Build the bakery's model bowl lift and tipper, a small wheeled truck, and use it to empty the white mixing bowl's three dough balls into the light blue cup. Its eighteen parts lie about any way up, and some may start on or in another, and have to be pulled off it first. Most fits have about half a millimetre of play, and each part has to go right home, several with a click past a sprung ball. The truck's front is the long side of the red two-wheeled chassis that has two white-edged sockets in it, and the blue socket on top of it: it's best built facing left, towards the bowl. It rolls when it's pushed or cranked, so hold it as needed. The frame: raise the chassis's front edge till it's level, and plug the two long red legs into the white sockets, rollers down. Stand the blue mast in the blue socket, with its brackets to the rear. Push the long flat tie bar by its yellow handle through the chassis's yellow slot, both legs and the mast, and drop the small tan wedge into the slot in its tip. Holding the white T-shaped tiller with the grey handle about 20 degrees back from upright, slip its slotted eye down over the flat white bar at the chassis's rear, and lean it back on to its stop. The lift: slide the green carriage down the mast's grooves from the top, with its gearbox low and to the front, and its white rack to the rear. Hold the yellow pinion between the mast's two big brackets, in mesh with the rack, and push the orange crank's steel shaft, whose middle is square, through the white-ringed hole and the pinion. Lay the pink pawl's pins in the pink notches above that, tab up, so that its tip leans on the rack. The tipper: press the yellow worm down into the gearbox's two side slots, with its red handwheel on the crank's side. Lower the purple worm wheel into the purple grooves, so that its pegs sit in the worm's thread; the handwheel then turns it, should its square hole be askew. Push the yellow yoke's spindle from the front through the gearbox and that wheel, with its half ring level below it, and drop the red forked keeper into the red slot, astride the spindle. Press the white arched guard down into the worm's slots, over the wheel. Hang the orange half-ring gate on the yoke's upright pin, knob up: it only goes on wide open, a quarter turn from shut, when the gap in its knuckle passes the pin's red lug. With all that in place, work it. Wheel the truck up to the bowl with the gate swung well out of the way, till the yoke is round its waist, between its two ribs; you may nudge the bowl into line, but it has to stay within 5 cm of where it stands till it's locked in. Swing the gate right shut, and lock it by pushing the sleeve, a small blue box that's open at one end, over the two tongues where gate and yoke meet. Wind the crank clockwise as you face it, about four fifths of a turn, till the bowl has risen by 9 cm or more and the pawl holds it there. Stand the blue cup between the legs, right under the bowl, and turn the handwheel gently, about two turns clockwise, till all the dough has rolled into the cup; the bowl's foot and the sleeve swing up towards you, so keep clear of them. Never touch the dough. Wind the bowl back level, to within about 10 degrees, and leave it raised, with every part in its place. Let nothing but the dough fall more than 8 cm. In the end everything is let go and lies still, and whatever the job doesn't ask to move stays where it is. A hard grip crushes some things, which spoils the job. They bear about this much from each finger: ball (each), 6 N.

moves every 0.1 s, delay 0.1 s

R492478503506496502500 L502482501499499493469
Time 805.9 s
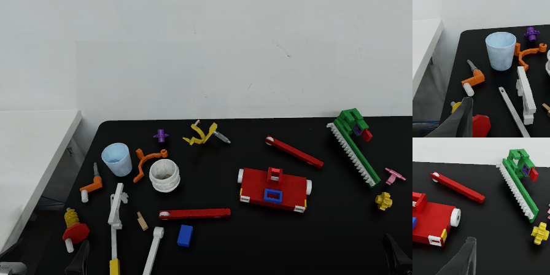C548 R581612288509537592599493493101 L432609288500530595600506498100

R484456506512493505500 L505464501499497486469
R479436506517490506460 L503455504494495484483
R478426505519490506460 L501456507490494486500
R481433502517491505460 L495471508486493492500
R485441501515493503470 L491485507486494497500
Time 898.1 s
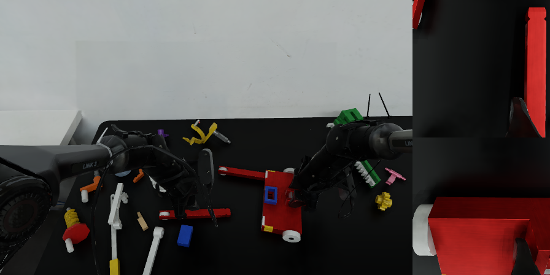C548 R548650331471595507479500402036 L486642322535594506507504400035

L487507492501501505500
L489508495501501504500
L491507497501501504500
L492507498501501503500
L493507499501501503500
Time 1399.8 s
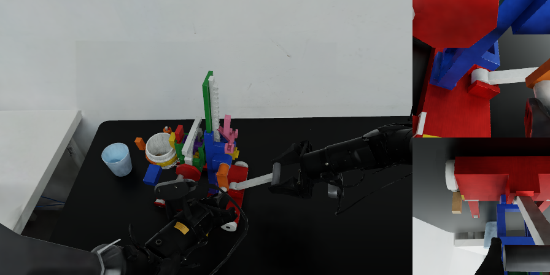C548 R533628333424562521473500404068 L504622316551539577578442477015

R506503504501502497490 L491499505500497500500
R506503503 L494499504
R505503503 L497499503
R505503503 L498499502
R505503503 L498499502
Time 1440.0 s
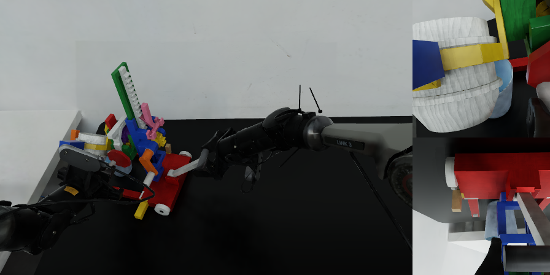C548 R490627345425562521472499404068 L438625338517547587593520470012

R497493499 L498478506507498499500
R497493499 L499481505507498499500
R497493499 L499482504506498499500
R497493499 L498482505507498499500
R498494499 L498481505507498498500
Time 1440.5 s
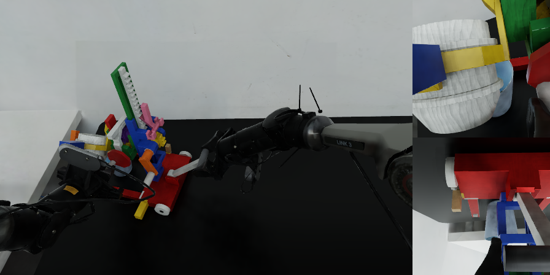C548 R490627345425562521472499404068 L438625338517547586593520471012

R498494500 L498481505507498498500
R498494500 L498481505507498498500
R498494500 L498481505507498498500
R498495500 L499483505506499498500
R498495500 L499485505506499499500
R498495500 L499486505505499499500
R498496500 L499487505505500499500
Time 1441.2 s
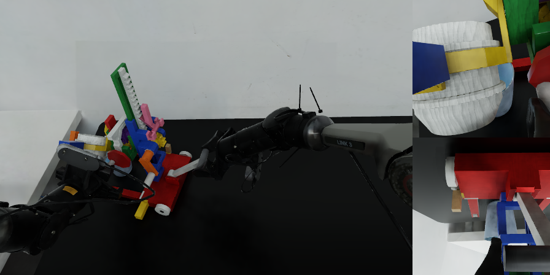C548 R490627345425563521472500404068 L437623338516546587594520472012

R498496500 L501492504504500499500
R498496500 L501494504
R499497500 L501495504
R499497500 L501495504
R499497500 L501496503
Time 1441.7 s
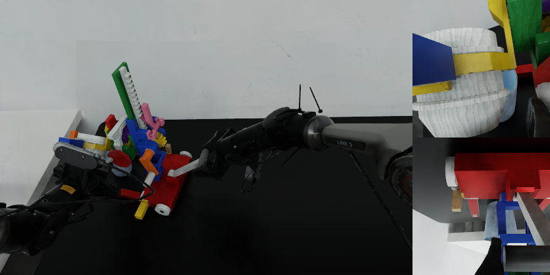C548 R490627345425563521472500404068 L437622339516544588594520473012

R499497500 L500498502
R499497500 L500499502
R499497500
R499498500
R499500500500500500519
R500503499500500500519
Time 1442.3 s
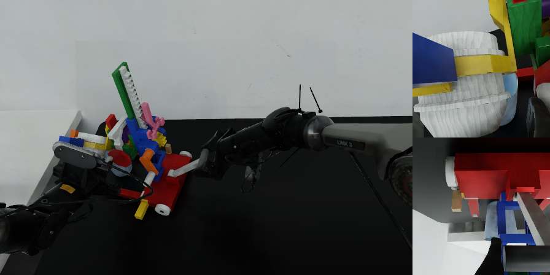C548 R490627345425563521472500404068 L437621339516543589594520473012

R500503499500500500516
R500508499
R508506496498500498500
R516500494497500498500
R522496492497500498500
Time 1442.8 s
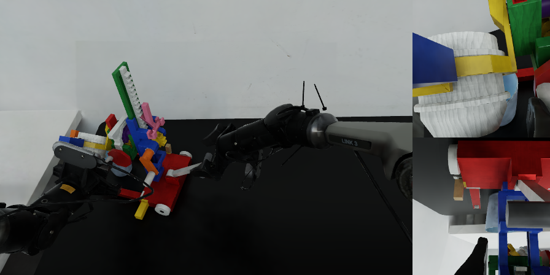C548 R490623345424561523472502404085 L437621339516543589594520473012

R525495491497499498500
R508488496498500502492
R490480503500500506492
R472478508501500509500
R461476511501501511500
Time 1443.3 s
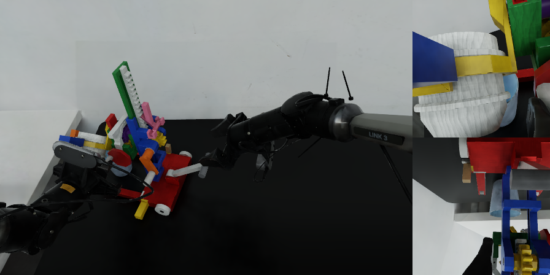C548 R494613346422557526471504404078 L437621339516543589594520473012

R454479509500500512500
R453484508499500511500
R454486507499501511500
R455485507499501512500
R470495505498502508500
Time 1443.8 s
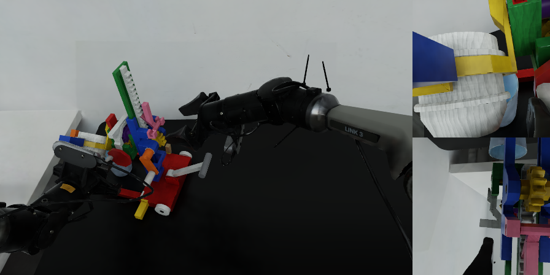C548 R477597349413541527472504404078 L437621339516543589594520473012

R484506504497501503500
R494515503497501499500
R497518504497501498500
R498519504497501498500
R499519504497501498500
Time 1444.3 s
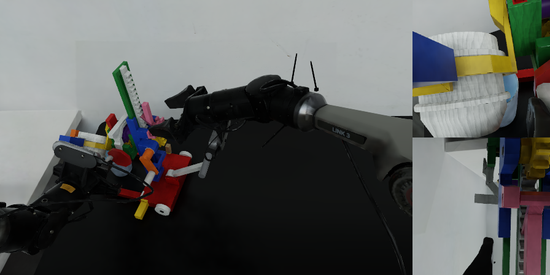C548 R471593350410535528471502404078 L437621339516542589594520473012

R499516503498501498500
R500509501
R500504500
hold
hold
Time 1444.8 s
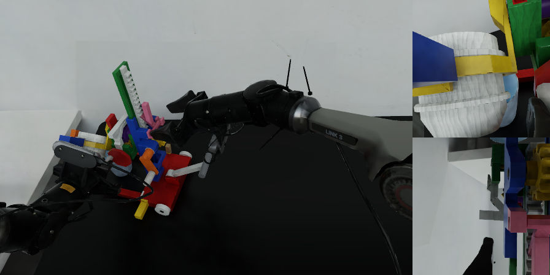C548 R471597351412537529469501405078 L437621339516542589594520473012

R499501499
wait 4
R493504502
R486508504499499500500
R480509506
R481507506
R486503505
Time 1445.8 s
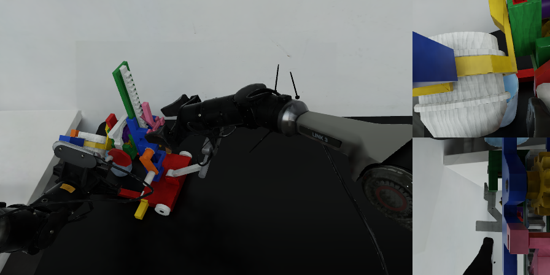C548 R466601352411537527471499404078 L437621339516542589594520473012

R489501505
R490500505
R490500505
R491500504
R491499504
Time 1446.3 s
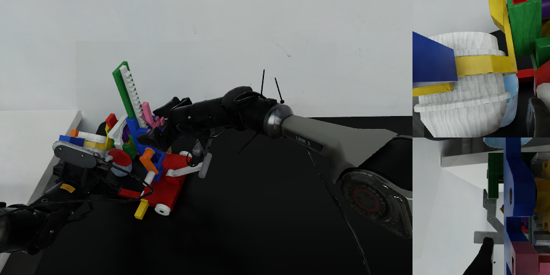C548 R462603353411538527471499404078 L437621339516542589594520473012

R494498503
R494498503
R494498503
R495498503
R497497502
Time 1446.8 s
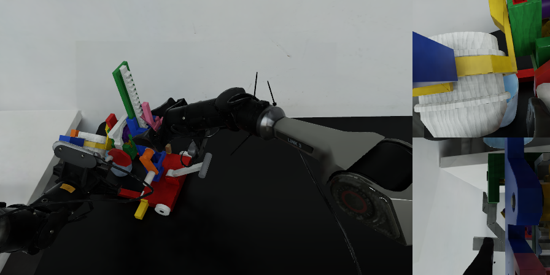C548 R459604354411538526471499404078 L437621339516542589594520473012

R499496502
R500496502
R500496502
R500496502
R500496501
R500497501
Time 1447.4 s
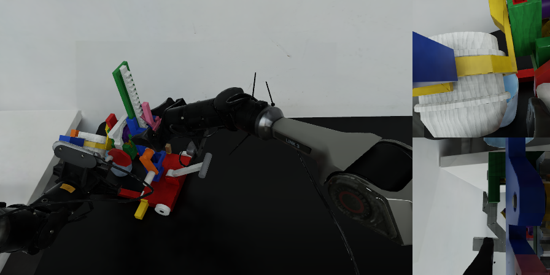C548 R458604354411538527471499404078 L437621339516542589594520473012

hold
hold
hold
hold
R500500500499500500460
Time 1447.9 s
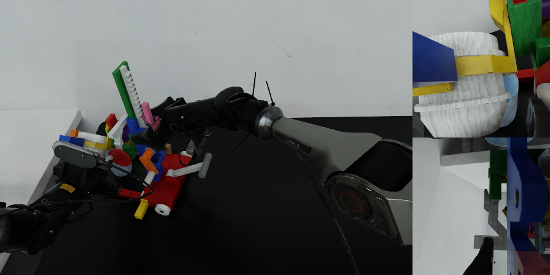C548 R458604354411537527471500404078 L437621339516542589594520473012

R500500500499500500460
R500500500499499500460
R500500499500499500460
R500500500500499500460
R501500500500500500460
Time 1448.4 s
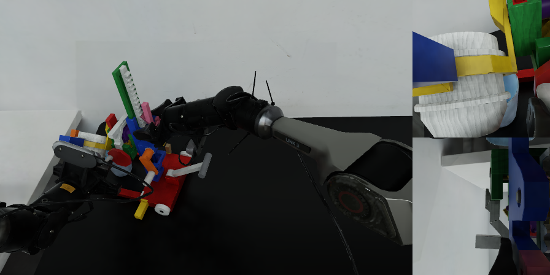C548 R458604355411538527470499404056 L437621339516542589594520473012

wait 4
R500510498498499499490 L503488503501500500500
R500519497497499497490 L505477506503500499500
R500527495496499496490 L505473506504501499500
R501535493495498495490 L507470507506502499500
R501534493496498495490 L509470505507503499500
